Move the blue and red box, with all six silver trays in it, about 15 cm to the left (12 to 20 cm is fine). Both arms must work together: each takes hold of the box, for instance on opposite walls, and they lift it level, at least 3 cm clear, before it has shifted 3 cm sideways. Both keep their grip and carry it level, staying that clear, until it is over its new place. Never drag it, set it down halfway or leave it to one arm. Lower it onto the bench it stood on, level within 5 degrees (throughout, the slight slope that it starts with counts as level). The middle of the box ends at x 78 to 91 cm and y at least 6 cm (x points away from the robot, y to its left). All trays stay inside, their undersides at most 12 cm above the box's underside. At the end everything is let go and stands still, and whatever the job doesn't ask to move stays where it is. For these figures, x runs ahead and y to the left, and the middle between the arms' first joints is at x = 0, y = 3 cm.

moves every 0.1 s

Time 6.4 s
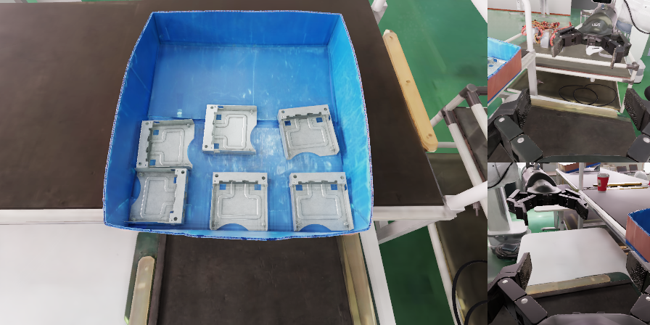C563 R504596223402514516516500599099e612589157 L485596222598510517517492402098e381592155

R500499510499502500500 L500499510499498500500
R501498521498504499500 L500499520498496501500
R502497535498507499494 L500498534498493501495
R503496544497509499494 L500496542498491502495
R504496551496511499493 L500496549497490502494
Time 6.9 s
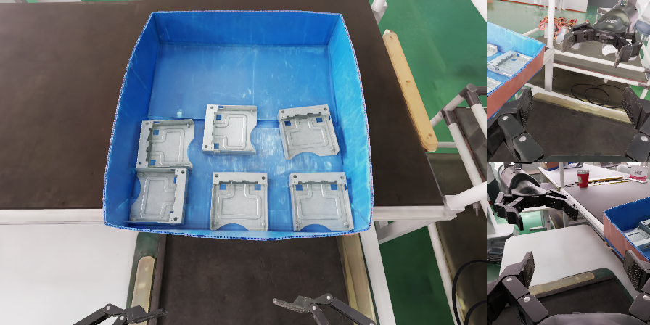C563 R505595239405517526527505596093e610587162 L484597237595513527529487405094e381591158

R506495555496512498500 L499494553497489502500
R507496555496512498495 L497494554497489502495
R508495554497512498500 L497493552498489502500
R510497554496512498495 L495493553497488502495
R512496554496512498500 L494493553497488503500
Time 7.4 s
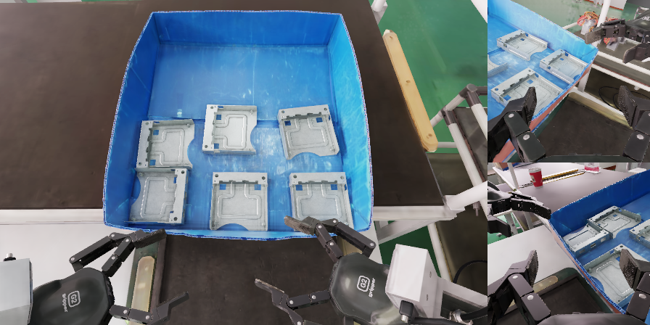C563 R510593267414523545548511587087e608583171 L481596264587520545549480415087e384587166

R513497554495513498495 L492493553498488503495
R514497553495513498500 L491492552498488502500
R518498553496514498495 L488494551496487502495
R520499553495514498500 L486494552496486503500
R523500551495515497495 L484492551497486504495
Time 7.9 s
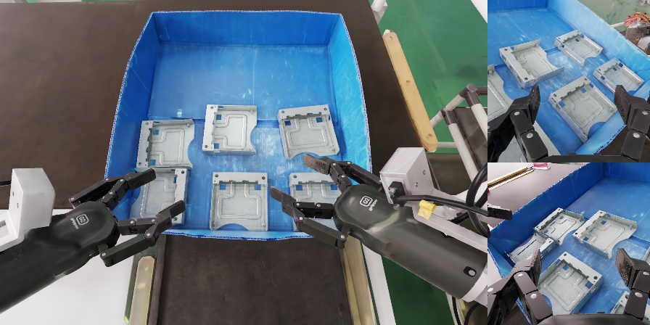C563 R519592295429532563569519570080e603575181 L473597291572530563570475432080e386580175

R524500550495516497500 L483492548497486504500
R527502546495516496495 L480493545497485504495
R530502544494516496500 L478494543496484504500
R533502539494517496495 L477494537496485504495
R533503535494517497500 L477494533497485504500
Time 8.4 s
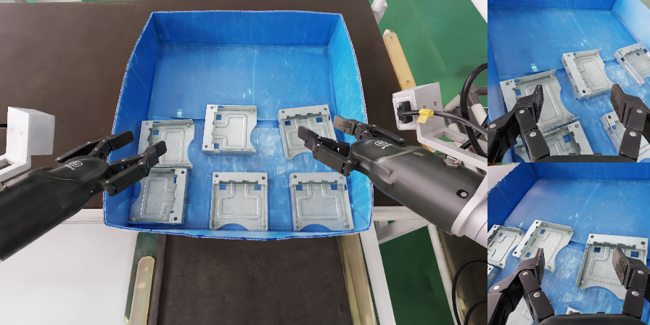C563 R535594318453543577588523542073e598565189 L460598312548541578588473460073e391570185

R534505528495516496495 L474498527496485505495
R535506524494516496500 L474500521495485505500
R537507518494516495495 L473498515495485504500
R537506514493516496500 L473500511495486504500
R532506508494513496495 L477501506496488504495
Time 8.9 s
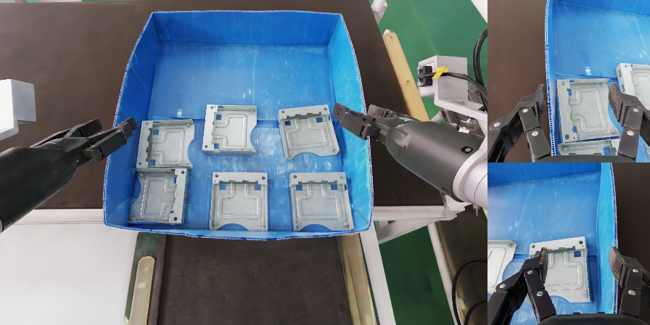C563 R554597328479555581597521511067e591557196 L443600321521552583597476490069e397563192

R526504504495511497500 L480501502496489504495
R519504501497508498495 L487500499497493503494
R513502500498506499500 L492498499498496502500
R506502499499503499500 L495499500
L498499501
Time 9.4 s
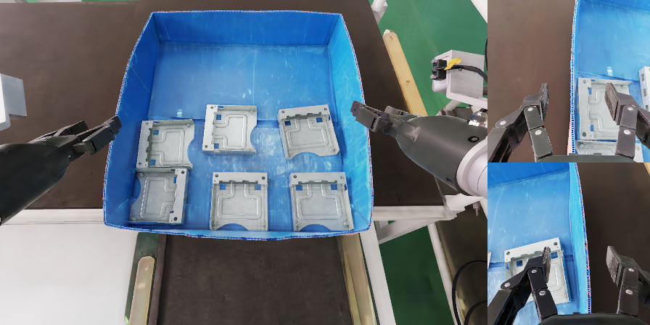C563 R561598329490558581598519499062e588553198 L438601321511556582598480501063e401560195

hold
hold
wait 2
R500509503500500500492 L501507503501500500492
R501517505500500500492 L502516506501500500492
R501525508499500500485 L504528506499500500485
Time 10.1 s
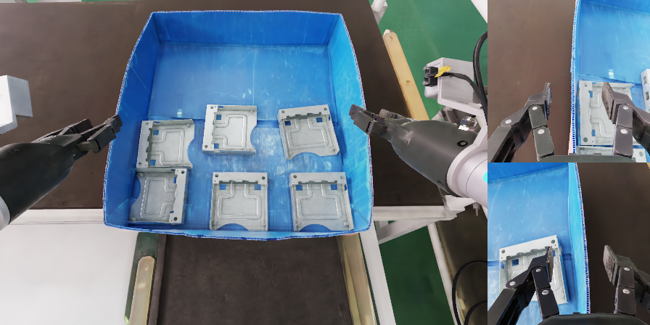C563 R562603330490559580598518499053e587556198 L438603323511555583598480501054e401562195

R500527510500500500489 L504533507499500500489
R498525509500500501483 L505531507499500500483
R500523508500500500488 L504530506499500500488
R499514507500500501485 L504521505499500500485
R498509504500500500490 L503516502499500500491
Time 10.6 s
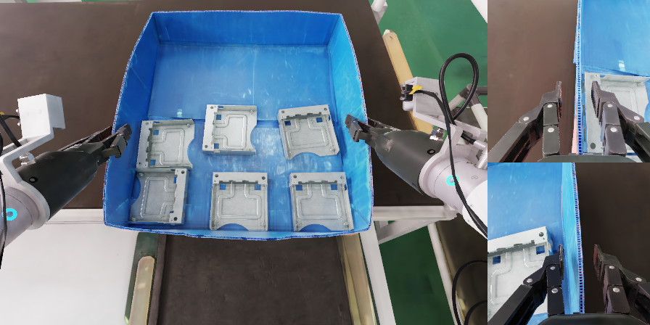C563 R562614334490559580598518498031e585561199 L439615326511555583598480501031e404568196

R499502503501500501467 L502507501500500500468
R499501501500499500471 L501505499499500500472
R500499501500500500484 L500503499499500500484
R503500500500501499492 L500502499
R503500500500500499492 L500502499
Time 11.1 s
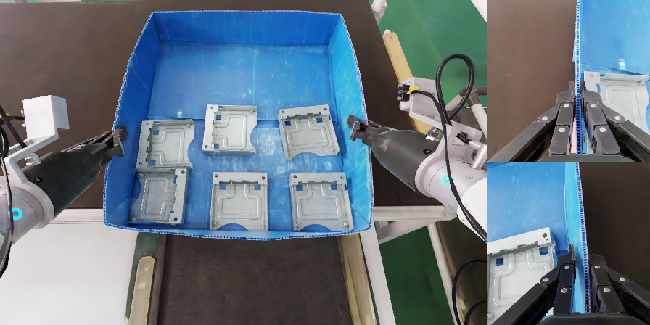C563 R561614334489559580598519499009e584562199 L439616327511555583598480501006e405569196

R503500500500500499492 L500502499
R503500500 L499502499
R503500500 L499502499
R503500500 L500502499
R503500500 L500502499
R503500500 L499502499
R503500500 L499502499
R503500500 L500502499
R502500500 L499502499
R502500500 L499502499
R502500501 L499502499
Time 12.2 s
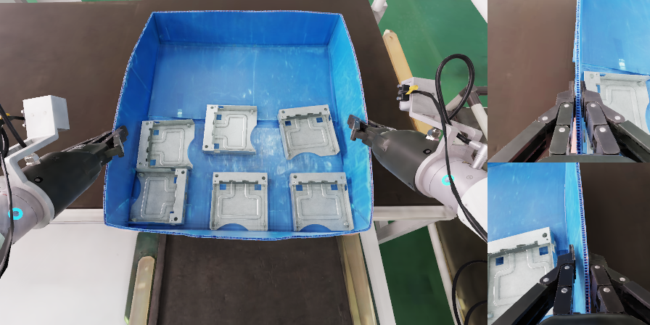C563 R561614334490559580598519499009e584562199 L440616327511555583598480501006e405569196

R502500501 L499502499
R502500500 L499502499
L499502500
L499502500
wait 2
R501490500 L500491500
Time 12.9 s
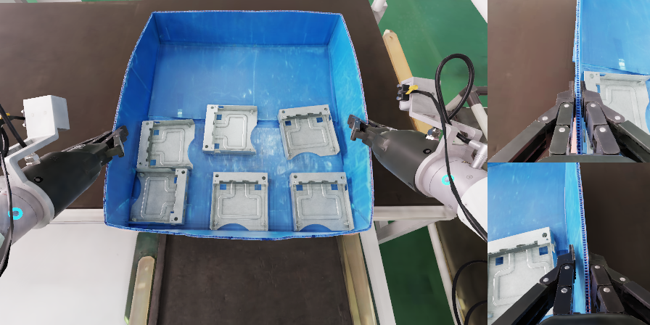C563 R561614334490559580598519499009e584561200 L440616326511556582598480501006e405568196

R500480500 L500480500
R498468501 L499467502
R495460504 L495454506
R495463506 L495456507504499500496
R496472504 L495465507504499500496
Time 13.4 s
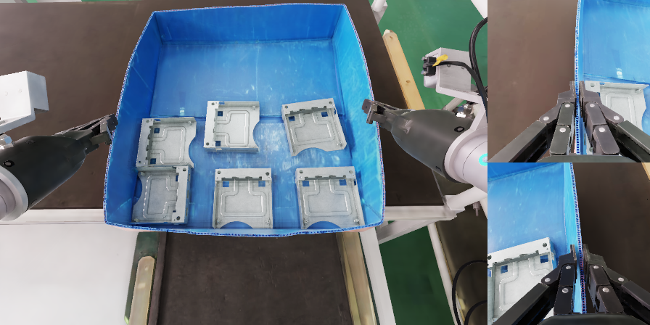C563 R564601334492559580599517497004e583553201 L439604326510556582598480502002e406562198

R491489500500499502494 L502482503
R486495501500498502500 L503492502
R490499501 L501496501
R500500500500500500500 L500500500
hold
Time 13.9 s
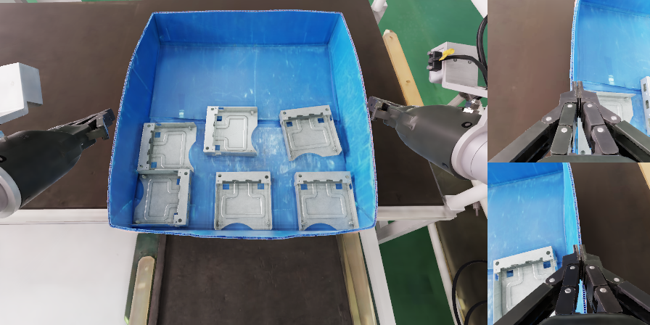C563 R565600334493559580599516497000e582552201 L439602326511556582598480501000e406560198

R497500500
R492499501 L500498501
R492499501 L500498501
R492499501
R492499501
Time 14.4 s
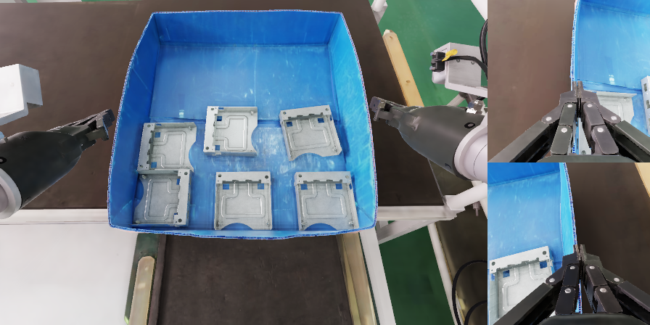C563 R566600334493559580599516497000e583552201 L439602326511555583598480501000e406561198

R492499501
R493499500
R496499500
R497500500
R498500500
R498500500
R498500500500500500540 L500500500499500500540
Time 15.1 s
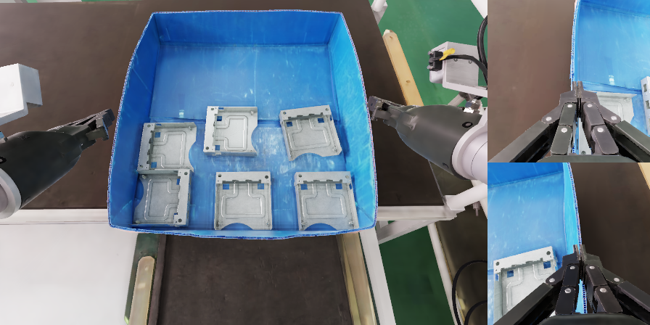C563 R564600334492559580599517498004e582552201 L439602326511556582598480501004e406561198

R498500500500500500540 L500500500499500500540
R498500500500500500540 L501498500500500500540
R497500500500499500533 L502498500500500500533
R497500500500499500521 L501498500500500500520
R498500500500500501511 L501498501500500500510
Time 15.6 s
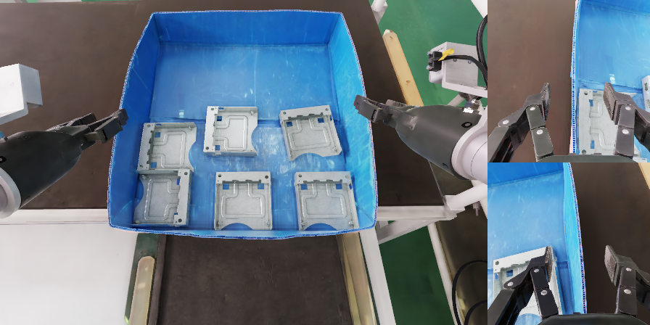C563 R564600334492559580599516498059e582552201 L439602326510556582598480502060e406561198

R498500500 L501498501
R498500500 L501498500
L501498500
hold
R497507501500499501493 L502506500500500500493
R496514501500499501493 L503513500500500500493
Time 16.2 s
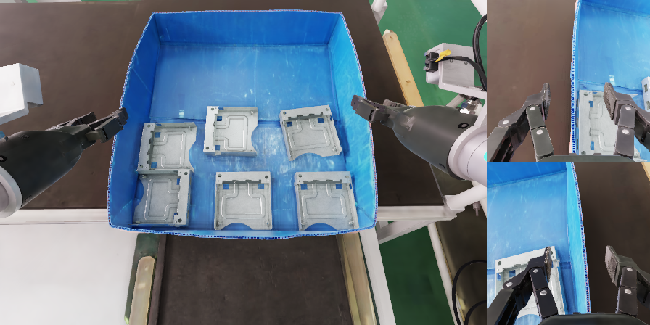C563 R563601334491559580598517499058e582553201 L439603326510556582598479502058e406561198

R498522501500499501485 L504523499500500500485
R497524502500499501488 L505528499500500500489
R497523502500499502483 L504528498499500500483
R497520502500499501488 L504526498499500500488
R499514501500499501485 L504518498500500500486
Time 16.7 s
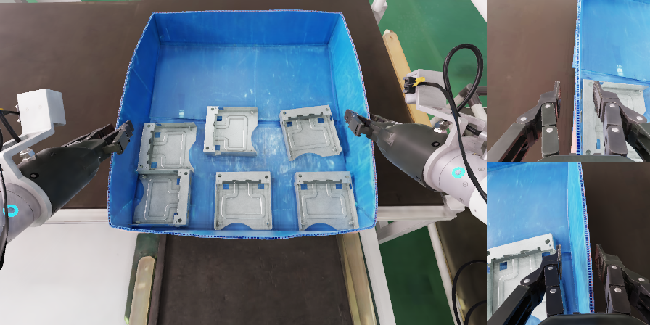C563 R561612335488559580598519501034e583560200 L440613326510555583598479503034e406568197

R499509501500499501490 L504514498499500500491
R499504501500500501467 L503508499499500500468
R500502500500501500472 L502503500500500501471
R500500500500500500484 L501502499500500501484
R498500500500499499492 L503502499
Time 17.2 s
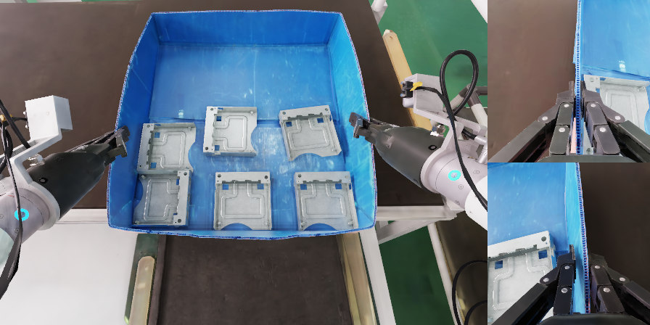C563 R562614335488559580598520501009e583561200 L441615326509555583598479503006e407570196

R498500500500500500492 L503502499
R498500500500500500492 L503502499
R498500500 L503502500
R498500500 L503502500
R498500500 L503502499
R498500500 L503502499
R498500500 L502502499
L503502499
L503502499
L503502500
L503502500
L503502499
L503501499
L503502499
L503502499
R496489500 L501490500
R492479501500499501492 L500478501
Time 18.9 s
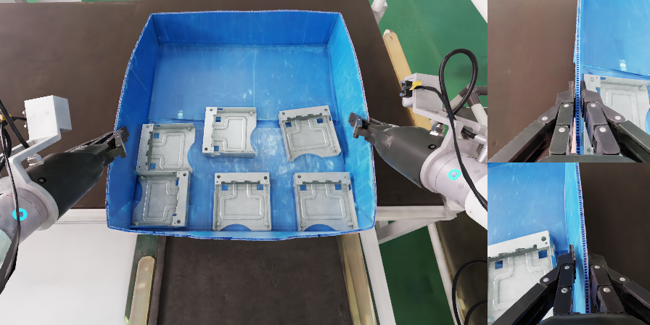C563 R561613335488560579598519501009e582560201 L440615325509557582598480504006e407568197

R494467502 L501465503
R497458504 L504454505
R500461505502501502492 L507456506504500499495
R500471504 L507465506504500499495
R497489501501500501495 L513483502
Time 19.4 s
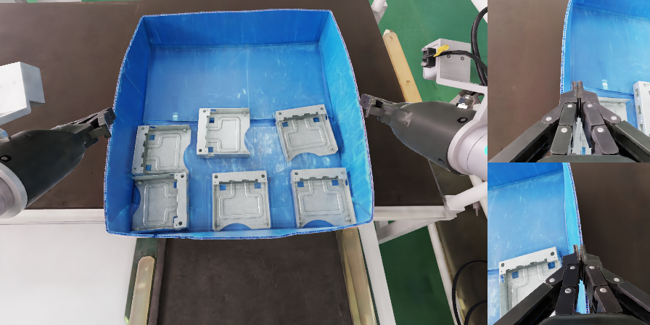C563 R559599336487559580598520501000e580552202 L440601326509555583598479504000e408561199

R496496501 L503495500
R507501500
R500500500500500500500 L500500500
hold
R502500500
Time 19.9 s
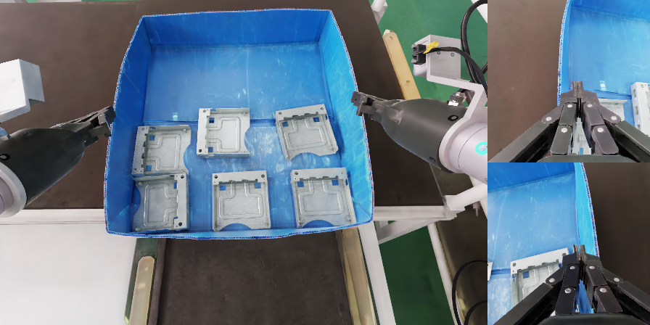C563 R556598336485558580598520503000e580552202 L440600326509555583598479503000e408561199

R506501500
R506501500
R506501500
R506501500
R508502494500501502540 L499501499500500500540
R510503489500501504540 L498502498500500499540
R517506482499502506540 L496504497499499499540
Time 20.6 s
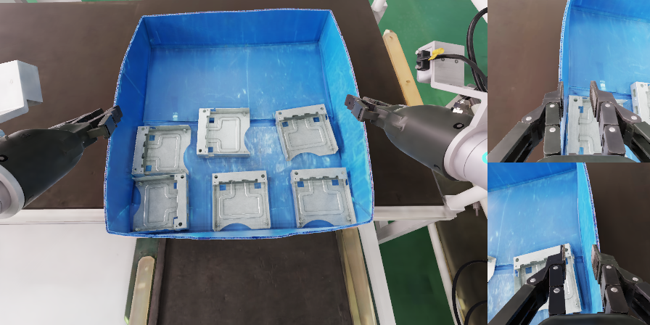C563 R556599332483557580597523504034e584554200 L440600326509555583598479504035e407561198

R517506477499502507533 L494505496499499499533
R517505479499501506521 L495504496500499499520
R516505482499501505510 L495504496500499498509
R511510494500502503496 L498512500
R507517503 L499518505
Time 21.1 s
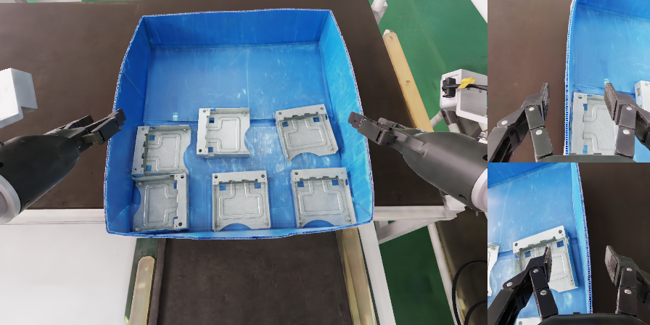C563 R560603325479557579595531504058e593560194 L438603326509555583597476505061e405564197

R504524508500501501487 L501527508499500500486
R504527510500501501490 L503531509499500500486
R504527509499502501482 L504530508499500500478
R503522508500502501486 L504528506499500501485
R504514506500501500484 L503520504499500501484
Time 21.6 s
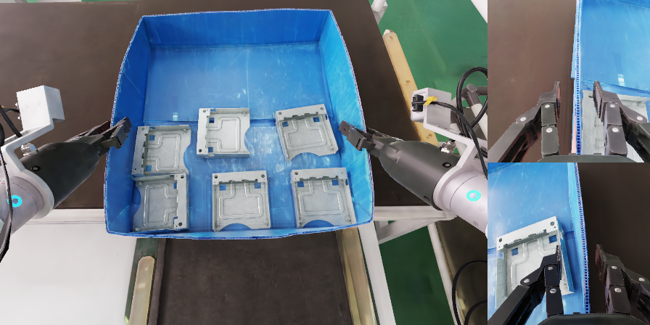C563 R558615329478557579595531504035e590565195 L438615330508555583597477506035e408569198

R507511504500501500490 L504514502499501500491
R506503503500502501467 L503507501500501500468
R506502501500502501471 L502504500500500500472
R507501501500501500484 L501502500500500500484
R507500501500501500495
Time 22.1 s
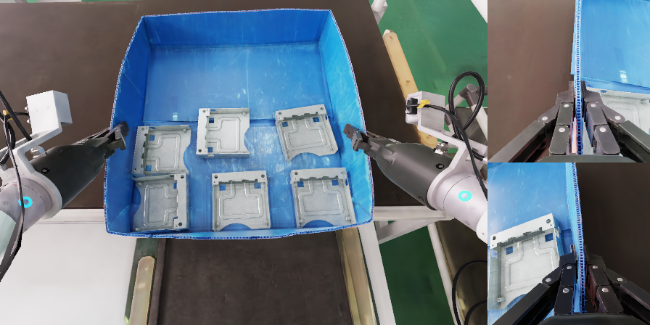C563 R558617330478557579595531504005e590566196 L438618330509555583597477505006e409571198

R507500500500502501495 L501501500500500500496
R507500500500502501495 L501501500500500500495
R507500500
R506500500
R506500500
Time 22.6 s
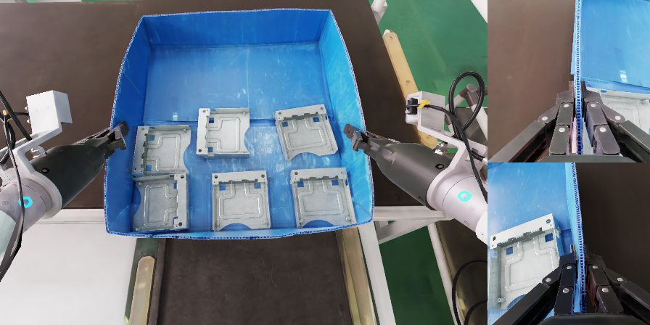C563 R558617330479557580595531504005e590567195 L438618330509555583597477505006e409571198

R507500500
R507500501
R506500501
R506500500
R507500500
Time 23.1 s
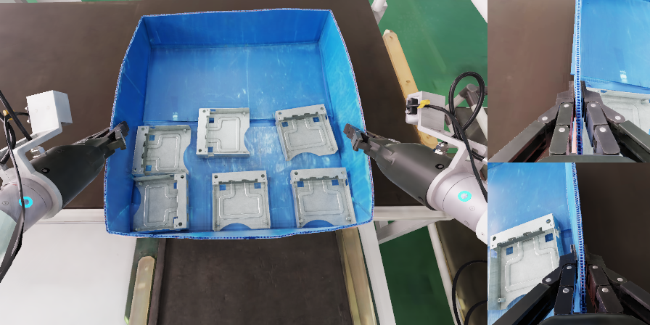C563 R558617330479557580595531504005e590566195 L438618330509555583597477505006e409571198

R507500500
R506500500
R506500500
R507500500
R507500500
R506497500 L501496500
R506493500 L500492500
R506489500 L500488500
R506484502 L500485501
R506482503 L500484502
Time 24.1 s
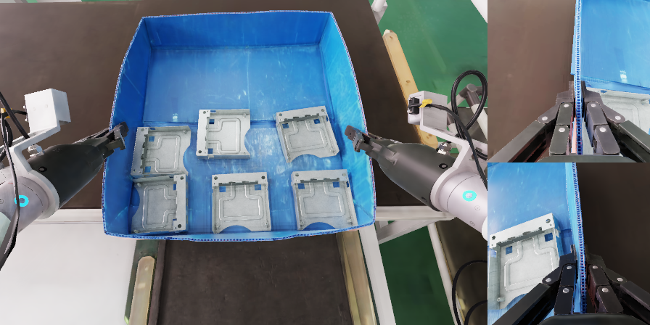C563 R559616329479559578595530503005e590565196 L439616329509557582597477505006e409569198

R505482505 L500483503
R505485505 L499485504
R505487505 L499487504
R505488505 L500489504
R505488505 L500489504
R505489505 L500489504
R505489505 L499489503
R505488505 L499489503
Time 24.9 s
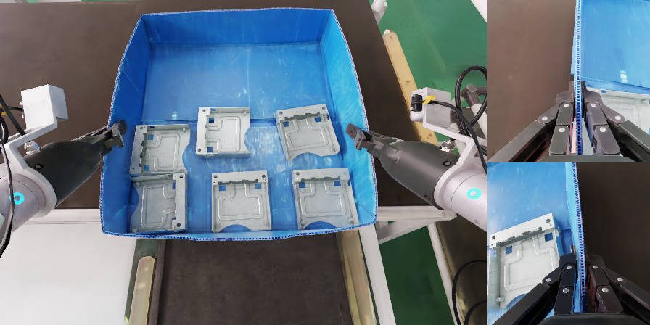C563 R559615329479559578595530503005e590564196 L439615329509557582597477505006e410568198

R505489505 L500490503
R505489505 L500491503
R505489505 L500491503
R505489505 L500491503
R505489505 L500491503
R505490504 L500491503
R505493503 L500494502
R504496502 L499498501
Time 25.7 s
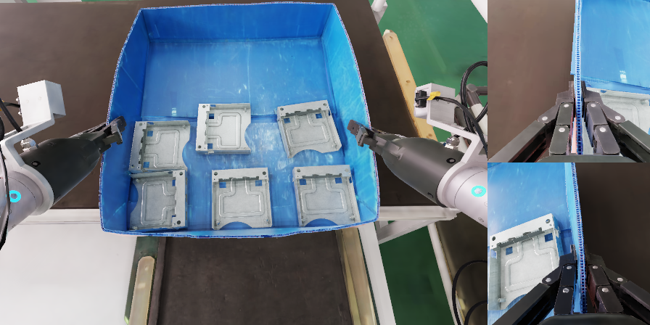C563 R559613329479557579595531503006e590564196 L439613330509556583597477505006e410568198

R504497501
R504497501
R504498501
R503498501
R503498501
R503498501
R503498501
R504498501
R503498501
R503499501
R503499501
R503499501
R503499501
R503499501
R503499501
R503499501
R502499500
R502499500
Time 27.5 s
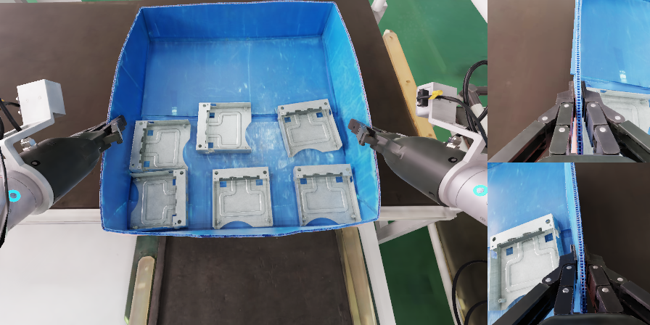C563 R559612330479557579595532503006e590564196 L439612330509555583597477505006e410567199

R502499500
R502500500
R502500500
R502500500
R502500500
R502500500
R502495500 L499495500
R502490500 L499490500
R502484500 L499484501
R501483500 L498482500
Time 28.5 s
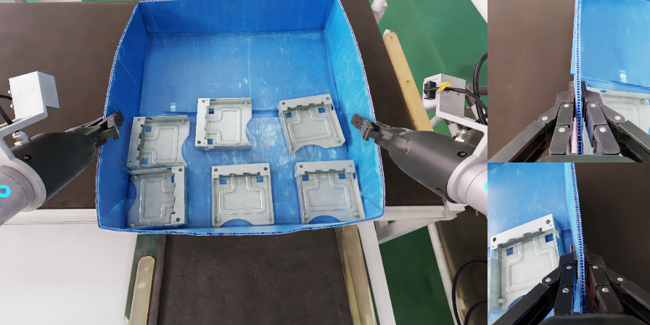C563 R559607330479557580595532503006e590561196 L439608330509555583597477505006e409565199

R497485500 L494483500
R494487500 L491485500
R487493499 L484491500
R482496499 L479494500
R473500499 L469498500
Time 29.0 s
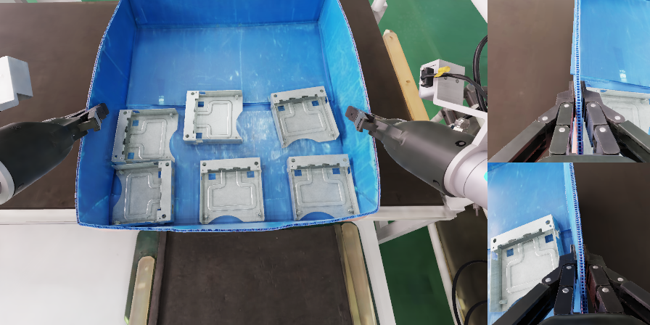C563 R553602330479557580594533502006e587558198 L433603330510555583597477504006e407562198

R467500500 L463499501
R470501500 L466500500
R470502499 L466500500
R468503499 L464500501
R470503499 L466499501
